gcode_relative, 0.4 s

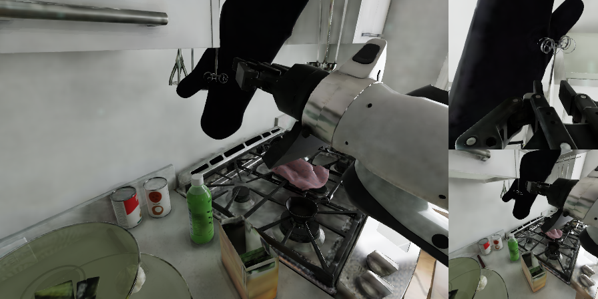R 555 241 470, 96 -16 22, 15 99 7, 24. Camera 274 561 503, 65 -62 -43, -69 -72 -1

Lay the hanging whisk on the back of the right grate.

G91 G1 X28.3 Y-0.6 Z0.2 A-0.1 B0.2 C0.2 S23.2
